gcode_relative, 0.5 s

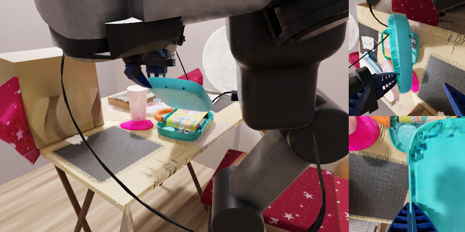R 283 -163 192, 1 12 -99, -97 25 2, 3. L 254 -21 303, -25 -58 -78, 20 75 -63, 102. Camera 109 638 459, 13 -91 -40, -99 -14 0

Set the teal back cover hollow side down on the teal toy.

T1 G91 G1 X-1.8 Y1.4 Z1.8 A0.0 B-0.5 C2.2 S0.0
